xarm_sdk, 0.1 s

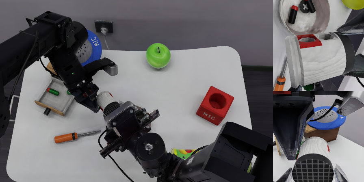R 291 42 147, 79 56 -26, 59 -80 10, 48. L 311 96 139, -44 -41 -80, -67 -45 59, 13. Camera 7 0 865, 43 -2 -90, 0 -100 2
right.set_servo_cartesian([290.7, 41.6, 147.5, 159.0, -74.1, 56.9])
right.set_gripper_position(463)
left.set_servo_cartesian([310.8, 96.1, 139.4, 143.5, -4.5, -53.0])
left.set_gripper_position(129)

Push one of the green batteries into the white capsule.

right.set_servo_cartesian([290.1, 42.1, 146.9, 159.2, -74.0, 56.8])
right.set_gripper_position(363)
left.set_servo_cartesian([312.9, 92.3, 139.3, 143.3, -4.4, -52.5])
left.set_gripper_position(0)
